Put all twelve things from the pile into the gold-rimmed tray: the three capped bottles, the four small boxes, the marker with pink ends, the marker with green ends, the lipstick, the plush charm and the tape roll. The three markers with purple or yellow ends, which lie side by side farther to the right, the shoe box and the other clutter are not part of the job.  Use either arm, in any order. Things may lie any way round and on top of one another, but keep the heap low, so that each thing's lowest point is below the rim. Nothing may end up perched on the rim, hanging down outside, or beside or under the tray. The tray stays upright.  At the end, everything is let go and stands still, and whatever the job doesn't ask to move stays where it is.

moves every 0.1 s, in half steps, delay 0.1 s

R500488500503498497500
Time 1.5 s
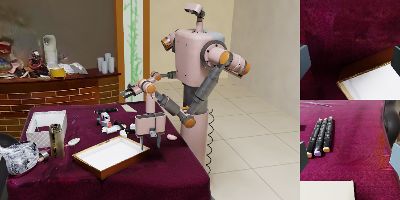C520 R452696804413537467465501594078e589670868 L503693604500600498405500469078e553673640

R503480500506496494500 L499498496
R498472487515486490500 L499498496
R494472475525478485500
R485474458531470482493e363544527
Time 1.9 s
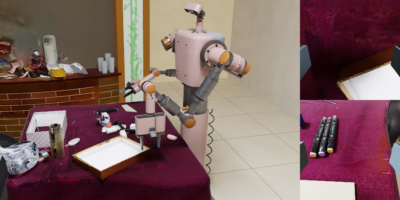C520 R452692802418545465459496591078e581672871 L503693604500600498405500469078e553673640

R479482447534464480493e322550512
R476488441531458480491
R473490438529454481492
R473496438526452481491
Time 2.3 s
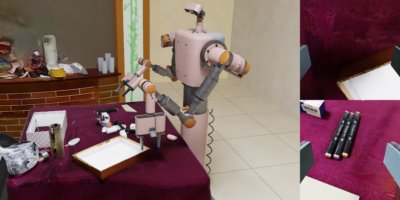C520 R448688791437564457434484573066e547680873 L503693604500600498405500469078e553673640

R473498438524450481493
R473500438519450483500
R473500438517448483500
R476502438511448483500
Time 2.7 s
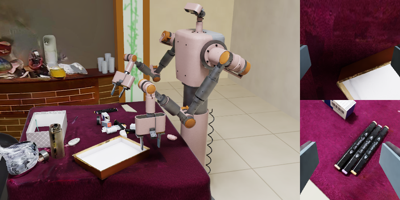C520 R443688778463578450410483540058e512678866 L503693604500600498405500469078e553673640

R476502441507448484500
R479504438502446483500
R478504437500446483500
R478504440494450483500
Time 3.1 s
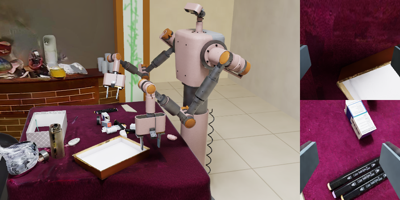C520 R438688765493583445400491499058e491672854 L503693604500600498405500469078e553673640

R480506442490450485500
R485510452490460487500
R489510459491468489500
R495512473494478492500
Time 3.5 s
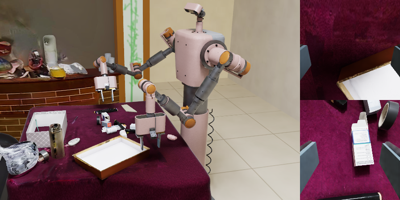C520 R433688754518579441406496466058e479666842 L503693604500600498405500469078e553673640

R498514484497488494500
R501512493499494496500
R503508500
R503506503
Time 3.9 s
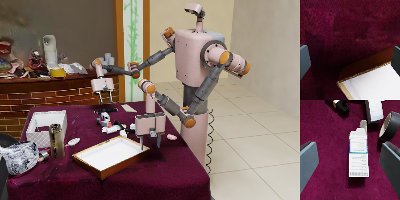C520 R432690750525576441409498458058e476663837 L503693604500600498405500469078e553673640

R506506503
R506506503
R503506503
R503506503
R506506503
R506506503
R503506503
R503506503
R506506503
R506506503
R498506493500500497500
R491506480499502496500
R492532476493502493500
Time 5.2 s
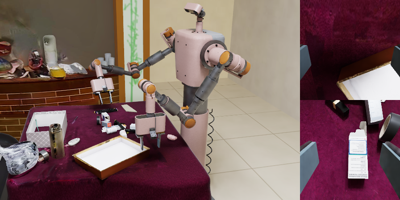C520 R432690749526576440409498458058e476663836 L503693604500600498405500469078e553673640

R495560479489500492500
R501570490490502490500
R503566497491502492500
R504556501493502493500
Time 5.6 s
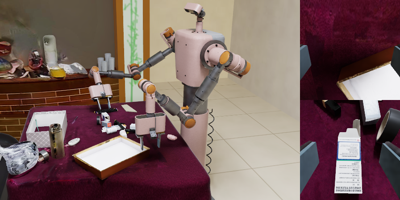C520 R429700745528570435409498458058e478665833 L503693604500600498405500469078e553673640

R506546503496502493500
R506534503
R506526503
R506514503
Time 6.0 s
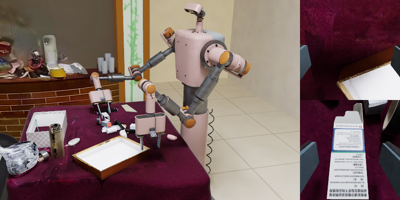C520 R429707745529567432409498459058e480667833 L503693604500600498405500469078e553673640

R506508503
R506506503
R506506503
R506506503
R506506503
R506506503
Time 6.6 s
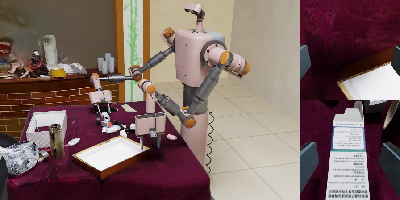C520 R429708745529567432409498459058e480667833 L503693604500600498405500469078e553673640

R503504503
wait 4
R501500499500500500495
R501500499500500500495
R500500500500500500492
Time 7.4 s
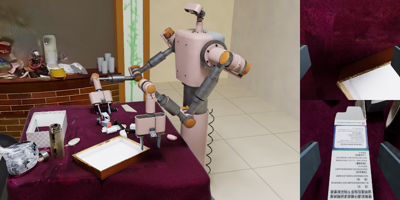C520 R430708745530567432409499459054e480667833 L503693604500600498405500469078e553673640

R500500500500500500492
R500500500500500500492
R500500500500500500492
R500500500500500500492
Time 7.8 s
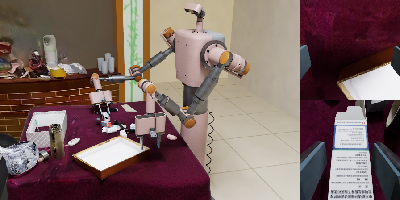C520 R430708745530567432409499459041e480668833 L503693604500600498405500469078e553673640

R500500500500500500492
R500500500500500500492
R500500500500500500492
R500500500500500500492
